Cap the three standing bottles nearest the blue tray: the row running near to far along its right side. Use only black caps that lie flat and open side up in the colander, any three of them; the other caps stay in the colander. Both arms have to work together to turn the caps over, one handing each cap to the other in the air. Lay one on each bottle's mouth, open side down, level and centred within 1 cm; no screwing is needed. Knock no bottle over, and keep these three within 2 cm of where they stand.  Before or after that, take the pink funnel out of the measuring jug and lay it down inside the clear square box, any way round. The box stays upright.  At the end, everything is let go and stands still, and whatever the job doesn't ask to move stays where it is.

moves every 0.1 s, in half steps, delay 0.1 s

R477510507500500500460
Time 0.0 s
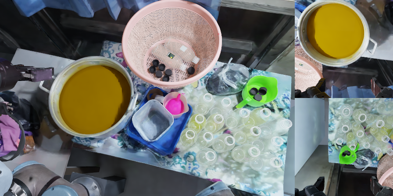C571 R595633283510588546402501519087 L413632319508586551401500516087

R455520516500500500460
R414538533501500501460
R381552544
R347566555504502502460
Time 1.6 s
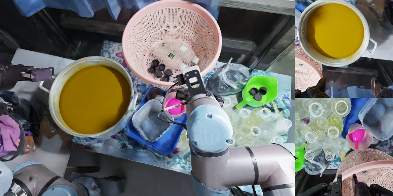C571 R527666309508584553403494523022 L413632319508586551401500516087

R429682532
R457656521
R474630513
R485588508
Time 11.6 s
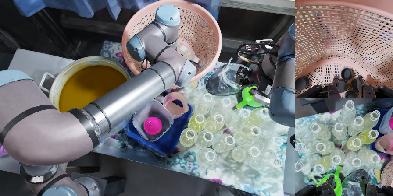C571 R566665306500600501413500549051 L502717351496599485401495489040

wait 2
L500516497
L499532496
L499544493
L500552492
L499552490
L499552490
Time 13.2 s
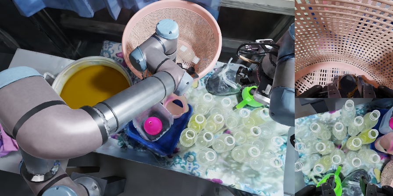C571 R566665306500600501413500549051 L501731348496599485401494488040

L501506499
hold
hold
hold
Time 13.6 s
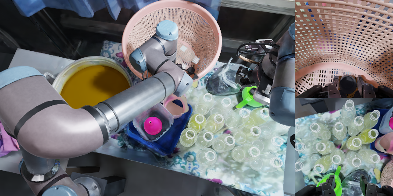C571 R566665306500600501413500549051 L501732348496599485401494488040

hold
R493496507497500503500 L501500499500502500460
R484494515497500506500 L500500500500502500460
R472490526495500510500 L500498500500500500460
R465490532495500515500
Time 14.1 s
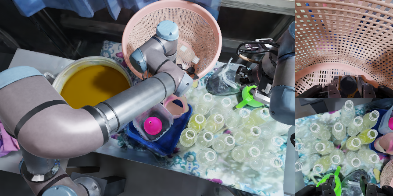C571 R566665306500600500413500549051 L501732348496599485401494489040

R456488538492500524500 L500482503500500500468
R451486542491500532500 L501464504500500500468
R448484544488500543500 L502428511500500500468
R447484546485500552500 L505392517
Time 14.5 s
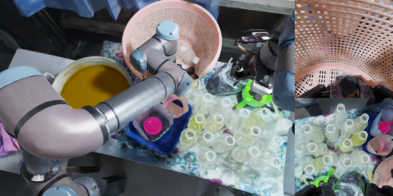C571 R562664310492600498413494549051 L501732348496599484401494489032

R446482547482500560500 L506354519504502496490
R444482548482500566500 L503326519506504492490
R444480548480500573500 L505310517518512472490
R446480547480502576500 L505302514529520455490
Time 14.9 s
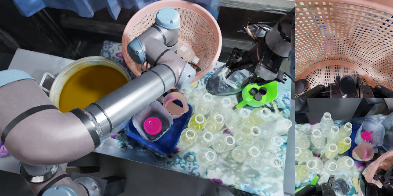C571 R554661316467594490417476550051 L502717350497599486401496489032

R448480547480502578500 L505310509538528438490
R450480546478502580500 L504324502547534427490
R448478544478502580500 L505338490552536420490
R448478544477502581500 L505350482555538417490
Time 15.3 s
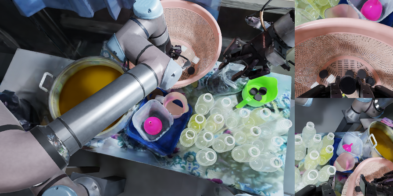C571 R547659322439577483428455553051 L503694351519598498402519501032

R446476541476502584500 L504360469555538415490
R443476541476502587500 L505366461555540415490
R439474537475502588500 L502370449555540415490
R436474537475502591500 L503372441555540415490
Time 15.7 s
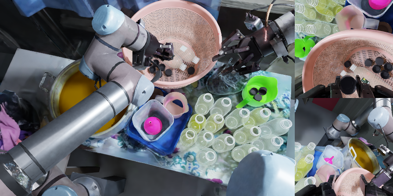C571 R540656326417550476447439558051 L504678349553584513416550523032

R428472531473502589500 L501368424556538416490
R421470529475502588500 L500364411556538416490
R404466520475502585500 L499366401549534426490
R392464512476502584500 L498372394541528438490
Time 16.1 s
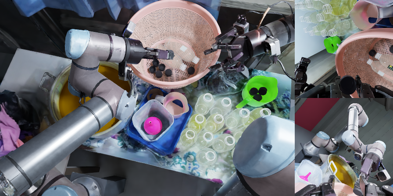C571 R532653329405512472472430566051 L505662341581556518443567548032

R380464499480502564500 L497394405529520457490
R372464487485502546500 L497414419520514471490
R379468483490502528500 L498442445512508484490
R388474478495502515500 L499464466506504492490
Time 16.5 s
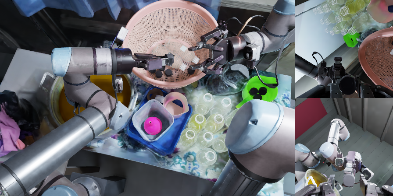C571 R518648329405483473493430571051 L505649330592535516463569562032

R408480479497502508500 L498480480
R426484481 L499488490
R450486486 L497494494
R469492490 L499496499
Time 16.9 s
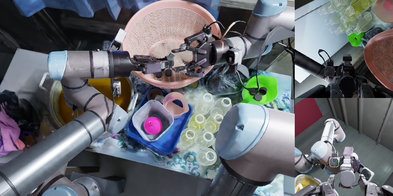C571 R506646327406477474497431572051 L505646326593533515465569563032

R483496494 L499496499
R492498497
R496498498
hold
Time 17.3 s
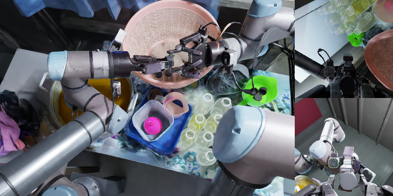C571 R503645326406477474497431573051 L505646326593533515465569563032

hold
hold
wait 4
R500500500500500500460
R500500500500500500460
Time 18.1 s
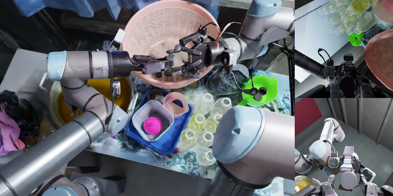C571 R503645326406477474497431573051 L505646326593532516465569564032

R500500500500498500460
hold
R500500500500500500461
R500502500500500500468
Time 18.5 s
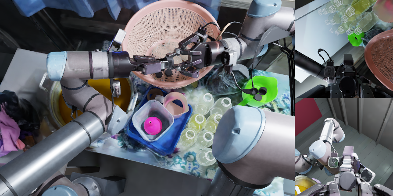C571 R503645326406477474497431573032 L505646326593532515465569564032

R500502500500500500468
R500502500500500500468
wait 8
L501500501500500500514
L501500501500500500508
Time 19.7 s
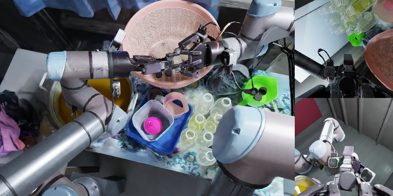C571 R503645326406477474497431573032 L505646326593532515465569564032

R514504503 L501500501500500500508
R528508507 L501500501500500500508
R562516517502500496490 L479496495500500500508
R591524525502500493490 L457492491
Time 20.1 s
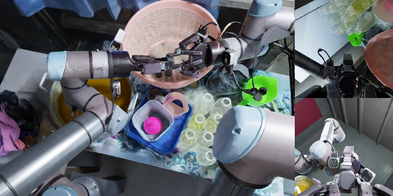C571 R504645326406477474497431572032 L505646326593533516465569563041

R613542508509500468490 L429506508500502503500
R625556489514500444490 L407522528503504506500
R602560458522500420490 L416556566505516526500
R575558434526500403490 L432582597506526546500
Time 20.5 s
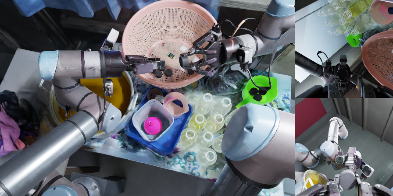C571 R516649327404488473489430570032 L498647327593534515465568564039

R546556423529502395490 L451596612507536564500
R526550416530504391490 L462600616508542577500
R515546416532504390490 L468600605510548585500
R511542417532504390490 L472600594512550590500
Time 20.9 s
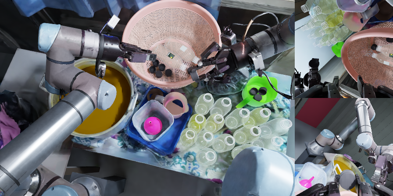C571 R522655319407526472462432563032 L492656339586551507459559570039

R506540418532504390490 L474600581511552593500
R506540418532504390490 L477602570510554594500
R507540415533504388490 L479606563510554594500
R508538411535504390490 L479610557510554594500
